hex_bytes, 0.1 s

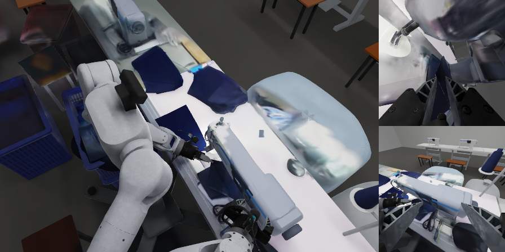R 206 833 200, 50 59 64, 79 0 -61, 82. L 99 1127 487, 89 34 -31, 20 -89 -42, 17. Camera 1180, 0 85 52, 100 0 0

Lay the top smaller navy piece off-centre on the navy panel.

80080080080080080001E80D81C7FF7AF83A790E6A
